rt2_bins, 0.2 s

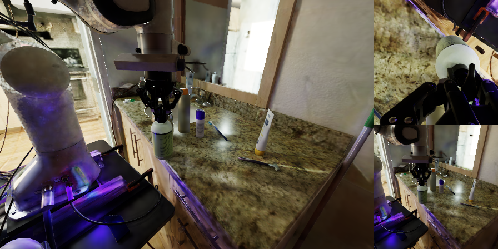R 238 -163 145, 0 0 -100, -51 86 0, 26. Camera -18 -507 327, 66 61 -44, 68 -73 2

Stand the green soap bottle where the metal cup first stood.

0 129 127 131 128 128 128 255
